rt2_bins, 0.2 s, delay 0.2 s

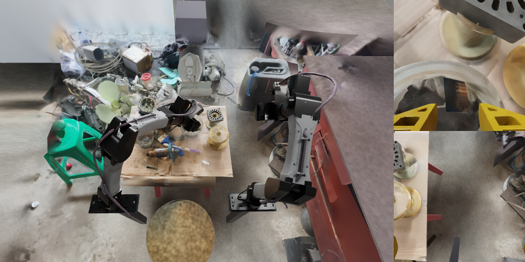R 273 -350 322, 48 1 -88, 1 -100 -1, 94. L 380 -55 81, 29 -56 -77, -76 -62 17, 31. Camera -184 -35 988, 50 -3 -87, -1 -100 2

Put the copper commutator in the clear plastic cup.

0 128 128 128 128 128 128 0 129 126 126 128 128 128 174
